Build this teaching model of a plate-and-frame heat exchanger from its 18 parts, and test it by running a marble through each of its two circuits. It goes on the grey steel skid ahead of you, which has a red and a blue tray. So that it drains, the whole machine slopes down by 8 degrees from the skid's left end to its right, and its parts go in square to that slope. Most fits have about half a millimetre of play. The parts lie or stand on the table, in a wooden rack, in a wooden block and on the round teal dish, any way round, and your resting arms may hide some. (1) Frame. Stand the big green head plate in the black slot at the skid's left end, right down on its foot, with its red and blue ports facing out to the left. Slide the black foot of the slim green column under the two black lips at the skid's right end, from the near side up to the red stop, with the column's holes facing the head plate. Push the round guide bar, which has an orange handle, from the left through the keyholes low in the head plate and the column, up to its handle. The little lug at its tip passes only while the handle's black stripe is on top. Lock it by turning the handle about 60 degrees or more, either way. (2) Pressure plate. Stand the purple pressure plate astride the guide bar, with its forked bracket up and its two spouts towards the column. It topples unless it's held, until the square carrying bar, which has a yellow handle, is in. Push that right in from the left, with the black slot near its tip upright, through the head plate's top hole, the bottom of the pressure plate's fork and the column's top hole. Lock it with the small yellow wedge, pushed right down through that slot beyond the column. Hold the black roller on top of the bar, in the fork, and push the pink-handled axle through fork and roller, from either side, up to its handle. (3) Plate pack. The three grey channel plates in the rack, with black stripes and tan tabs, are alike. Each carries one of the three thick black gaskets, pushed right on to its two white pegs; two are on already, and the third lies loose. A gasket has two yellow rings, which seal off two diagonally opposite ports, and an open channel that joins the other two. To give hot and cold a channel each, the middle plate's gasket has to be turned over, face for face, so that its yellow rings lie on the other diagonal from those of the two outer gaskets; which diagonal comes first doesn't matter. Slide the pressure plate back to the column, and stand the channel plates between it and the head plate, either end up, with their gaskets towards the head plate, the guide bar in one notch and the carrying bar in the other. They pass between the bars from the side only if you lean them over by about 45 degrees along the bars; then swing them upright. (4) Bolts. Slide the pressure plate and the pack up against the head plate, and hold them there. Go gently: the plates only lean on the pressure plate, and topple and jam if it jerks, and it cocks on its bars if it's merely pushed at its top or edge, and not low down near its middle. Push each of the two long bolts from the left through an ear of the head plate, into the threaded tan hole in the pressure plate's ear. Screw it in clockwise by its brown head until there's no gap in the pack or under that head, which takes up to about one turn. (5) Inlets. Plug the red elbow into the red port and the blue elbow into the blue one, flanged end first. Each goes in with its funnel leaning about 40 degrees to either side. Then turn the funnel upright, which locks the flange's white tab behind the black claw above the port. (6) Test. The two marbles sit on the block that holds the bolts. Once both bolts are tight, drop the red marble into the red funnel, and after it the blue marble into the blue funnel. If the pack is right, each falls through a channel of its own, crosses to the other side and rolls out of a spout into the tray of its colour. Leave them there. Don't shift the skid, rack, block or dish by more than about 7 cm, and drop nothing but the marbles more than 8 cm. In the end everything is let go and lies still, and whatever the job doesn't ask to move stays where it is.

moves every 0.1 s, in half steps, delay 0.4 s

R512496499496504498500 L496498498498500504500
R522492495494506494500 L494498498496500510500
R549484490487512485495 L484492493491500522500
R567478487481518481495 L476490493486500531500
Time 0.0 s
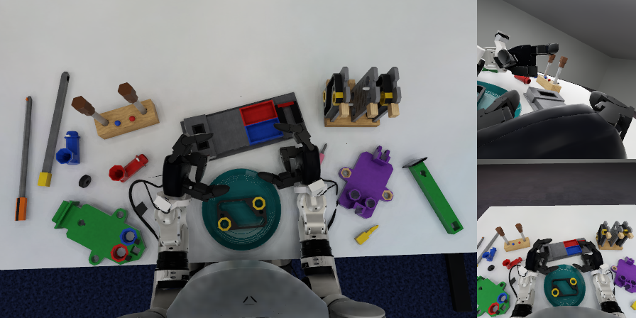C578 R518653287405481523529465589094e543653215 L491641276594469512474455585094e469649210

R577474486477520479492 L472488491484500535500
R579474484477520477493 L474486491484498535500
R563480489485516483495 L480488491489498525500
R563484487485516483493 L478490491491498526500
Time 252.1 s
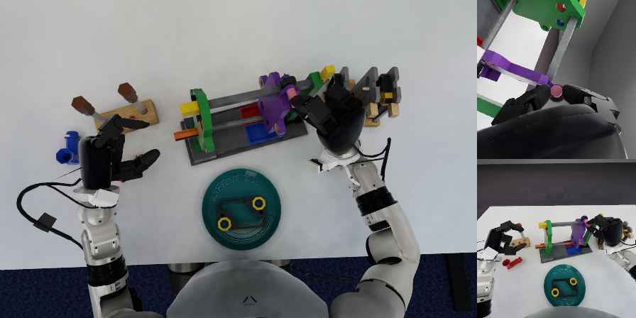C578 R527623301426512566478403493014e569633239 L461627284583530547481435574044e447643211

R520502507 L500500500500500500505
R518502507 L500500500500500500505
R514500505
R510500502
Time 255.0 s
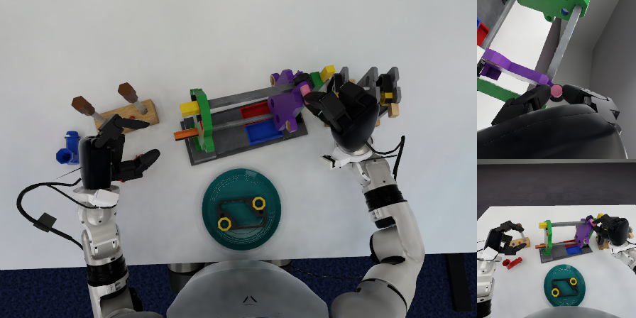C578 R532624303427513567478403494014e570631240 L461627284583530547481435574044e447643211

R500500500500500500518
R498500500500498500513
R498500500500498500509
R498500498500500500507
R498500498500500500506
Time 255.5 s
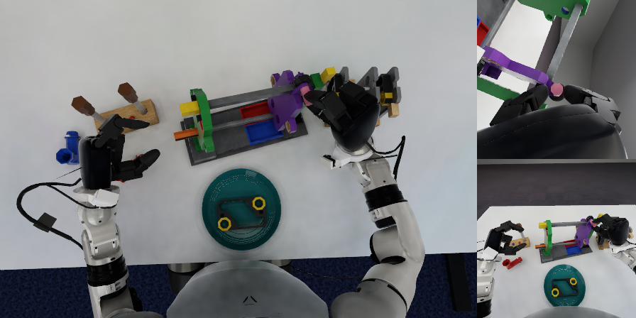C578 R532624304427513567477403494023e570631240 L461627284583530547481435574044e447643211

R498500498500498500506
R500500500500500500506
R500502500500500500505
R500500500500500500505
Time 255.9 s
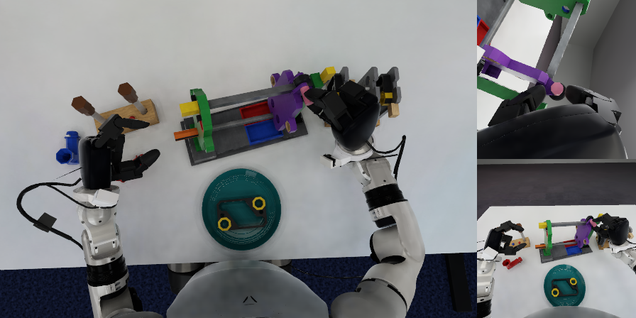C578 R532624304427513567477403494027e570631240 L461627284583530547481435574044e447643211

R498500500500500500505
R504498494500500500505
R510498490500500500505
R521496479500500502505
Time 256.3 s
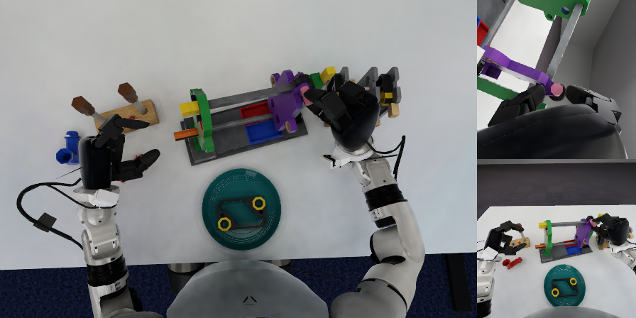C578 R532624304427513567477403494028e570631240 L461627284583530547481435574044e447643211

R531492471500500502505
R540492470498508504505
R541492472496514506505
R545498476496526506505
R551502482498534506505
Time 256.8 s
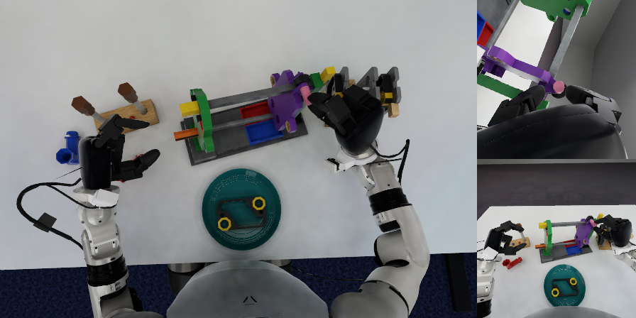C578 R535624301428514567476403495028e572631237 L461627284583530547481435574044e447643211

R555510485502540504505
R559514485506542502505
R553528491508542500505
R540534496508538500505
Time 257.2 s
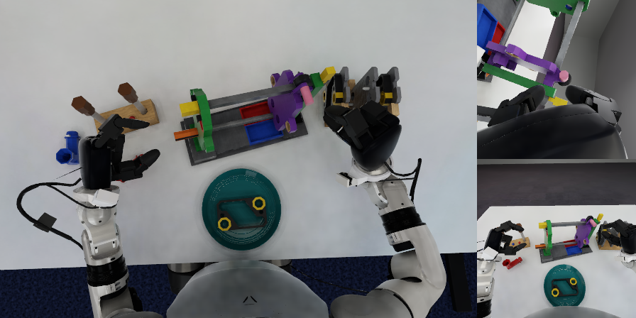C578 R543625296434516574478402501028e576630229 L461627284583530547481435574044e447643211

R524530497506526500505e479534485
R518532501500522500505e477532489
R514530505500518500505
R510530506498516500505
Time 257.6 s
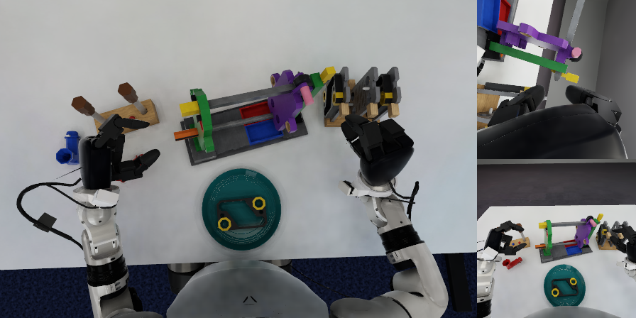C578 R552630294454513588482402505028e577633222 L461627284583530547481435574044e447643211

R508528504498512500505
R504524502498510500505
R500518500498506500505
R498518500498506500505e480518495
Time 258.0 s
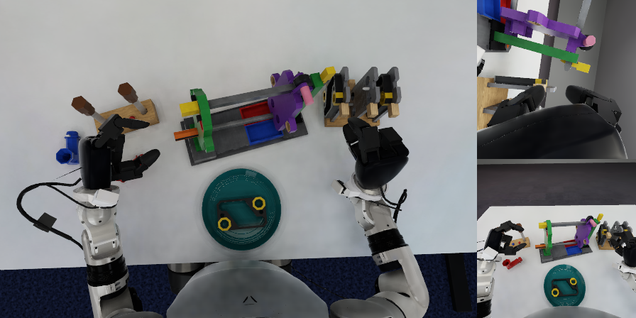C578 R554635295465511593486401506029e573638221 L461627284583530547481435574044e447643211

R496518502498506500505e478520497
R500520504498506500505
R500516502498504498505
R498512500498502498505
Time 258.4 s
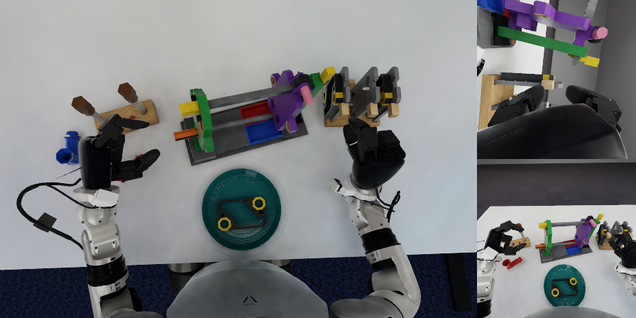C578 R556638296472511595488401508029e571640221 L461627284583530547481435574044e447643211

R496506498500500498505
R496504498500500498505
R496504498500498498505
R496502498500498498505
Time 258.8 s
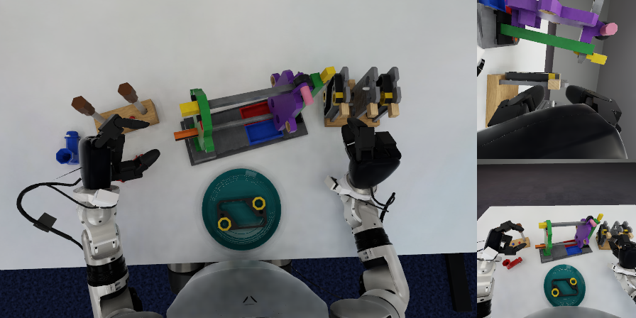C578 R556640296475512596490401510029e568642221 L461627284583530547481435574044e447643211

R496502498500498498505
R498502498500500498505
R498502498500500500505
R498502498500500500505
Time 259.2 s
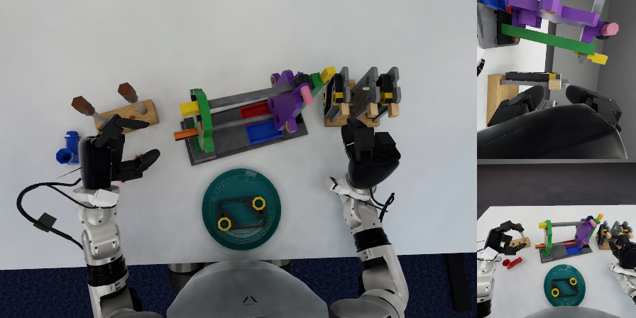C578 R556641296475512596490401509029e568643221 L461627284583530547481435574044e447643211

R498502500500500500505
R500500500500500500505
hold
R498502506
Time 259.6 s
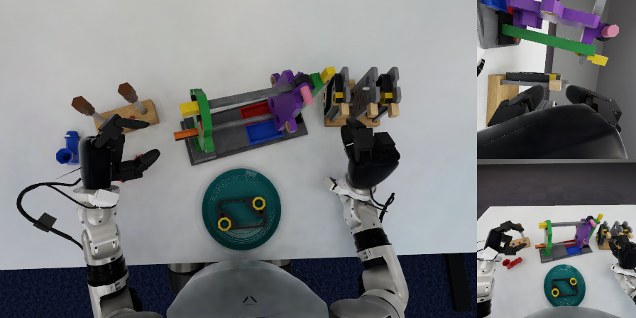C578 R555641296475512596489401509029e568643222 L461627284583530547481435574044e447643211

R498502510
R495504518
R495504522
R493504520
R495504518
R495504516
R495504518e483506513
R495502512e484508509
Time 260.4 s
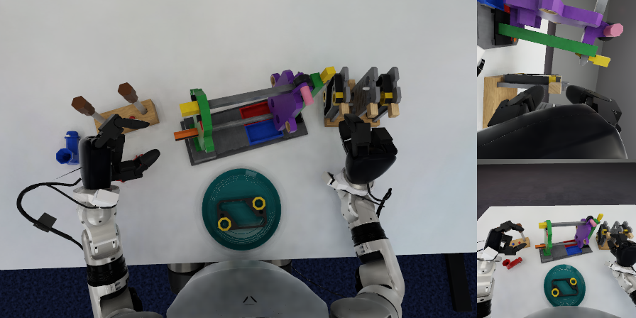C578 R555641299475511596489401509029e567643224 L461627284583530547481435574044e447643211

R500500510498500498496
R502496510
R498498508500500500484
R498498506500500500484
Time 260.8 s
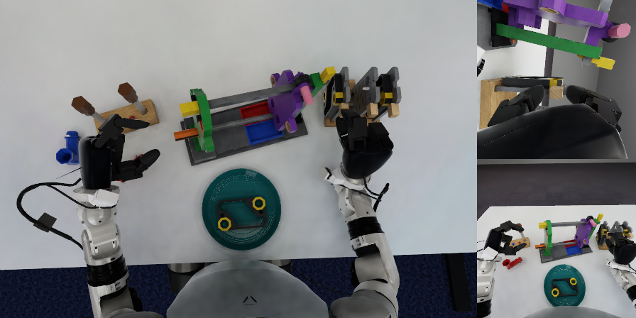C578 R554642302475512596490401509029e565643227 L461627284583530547481435574044e447643211

R500498504500500500489
R500496504502498500495
hold
hold
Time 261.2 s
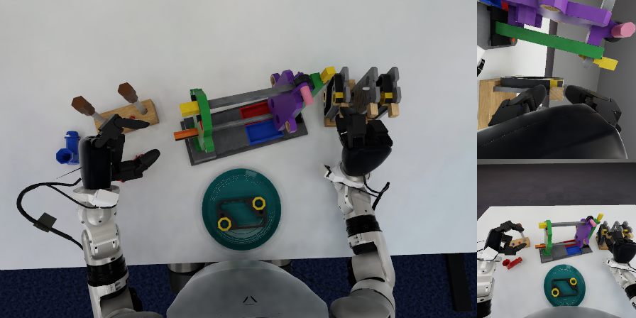C578 R554642303475513596489401510020e564644228 L461627284583530547481435574045e447643211

hold
R500498502500500500490
R500500500500500500490
R500500500500500500492
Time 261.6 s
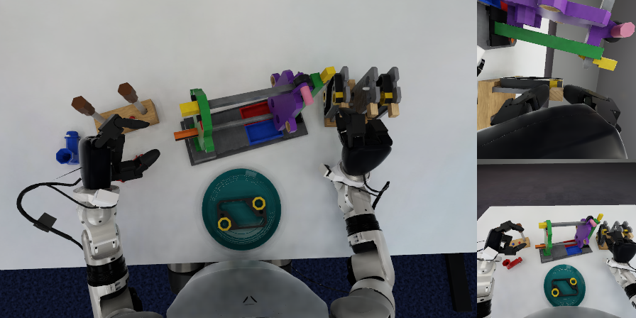C578 R554642303475512596489401509018e563644228 L461627284583530547481435574045e447643211

R500500500500500500492
R500500500500500500492
R500500500500500500486
hold
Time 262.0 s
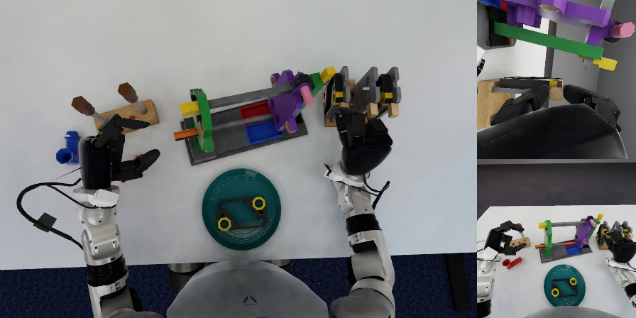C578 R554642303475512596489401509017e563644228 L461627284583530547481435574045e447643211

hold
hold
hold
hold
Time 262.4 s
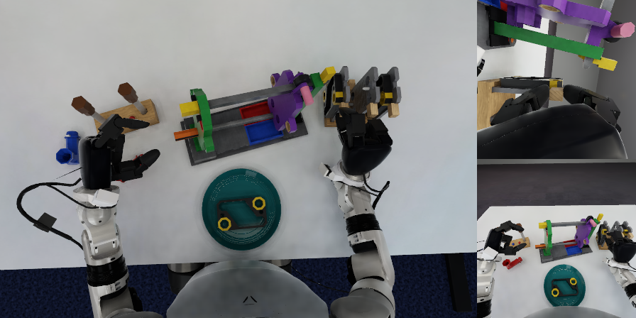C578 R554642303475512596489401509017e564644228 L461627284583530547481435574045e447643211

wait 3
R500496500
R500492500
R498480500500500504490
R498470498502500506490
R500460496503500514490
R504454498505500518490
R506464498503500518490
R508474498501500516490
R506486498501500512490
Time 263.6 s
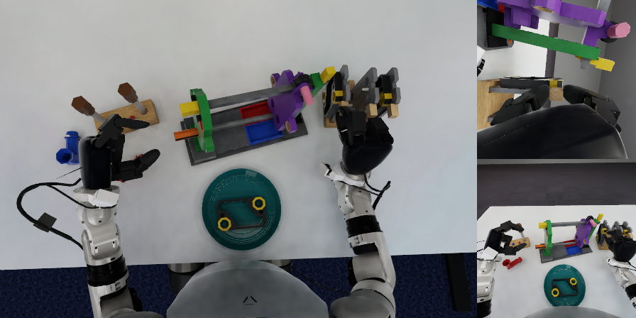C578 R553640303475513596490401511017e564644227 L461627284583530547481435574045e447643211

R504494498500500506490
R502498498
hold
R502498498
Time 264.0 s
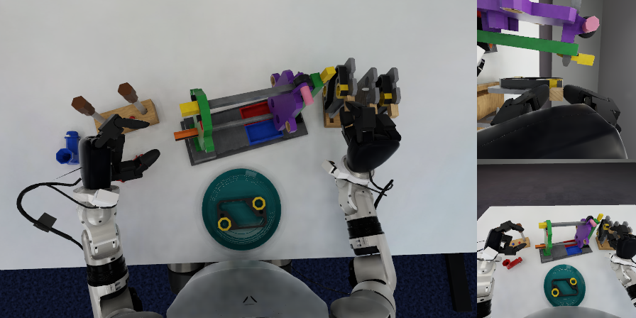C578 R554634303473509596499400509017e564644226 L461627284583530547481435574045e447643211

R502498498
hold
hold
hold
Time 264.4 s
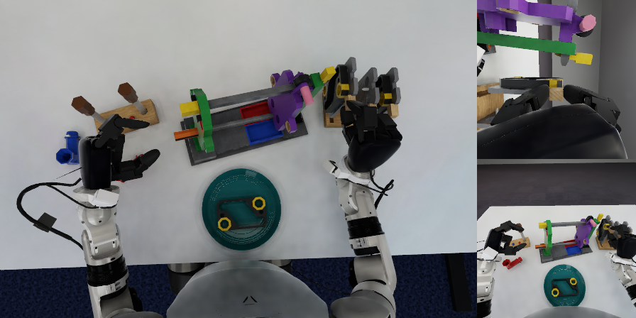C578 R554634303473509596500400510017e564644226 L461627284583530547481435574045e447643211

hold
R502496496498504504490
R502494490494506508490
R503488482487512515490
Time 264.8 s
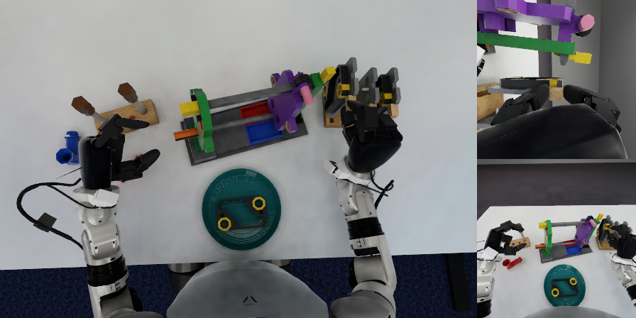C578 R554633303473509596501400510017e564644226 L461627284583530547481435574045e447643211

R501482476481518521490
R502470466481520525490
R504460458483518525490
R499444444495510524490
R491430433503504518490
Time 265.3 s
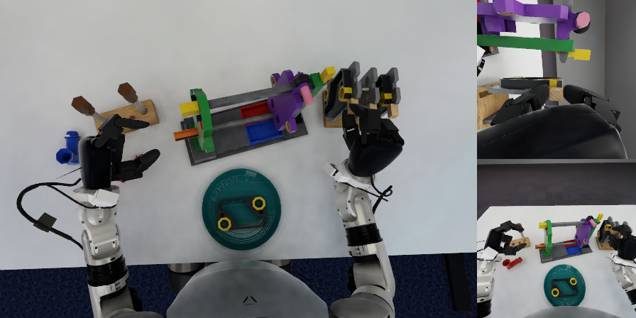C578 R555633300478515596509402518017e563646222 L461627284583530547481435574045e447643211

R479426429515492515490
R473428429521482513490
R461448438525474513490
R451462446525466515490
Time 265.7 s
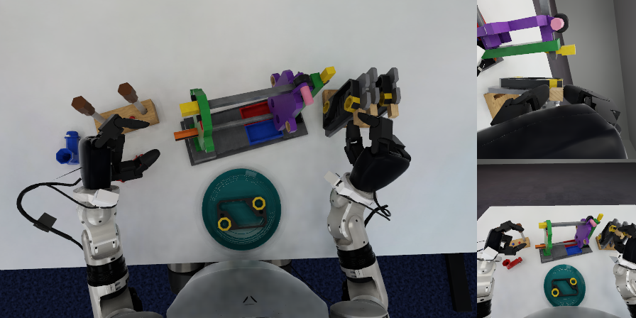C578 R555626293483520596524406524017e561648215 L461627284583530547481435574045e447643211

R444488457519466523490
R440506465515466529490
R435530477506472534490
R435546487498474538490
